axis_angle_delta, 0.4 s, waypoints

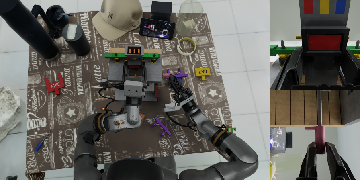R 353 -114 163, 84 52 17, -19 -3 98, 14. L 359 15 282, 99 -2 14, -2 -100 0, 44. Camera 103 1 873, 27 2 -96, 1 -100 -2

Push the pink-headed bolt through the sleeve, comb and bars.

right position: -0.1 0.7 0.1; rotation: -0.39 0.92 0.06 2.6; gripper: 0.0
left position: 0.0 -0.2 -0.7; rotation: 0.52 0.85 -0.04 1.6; gripper: 0.0
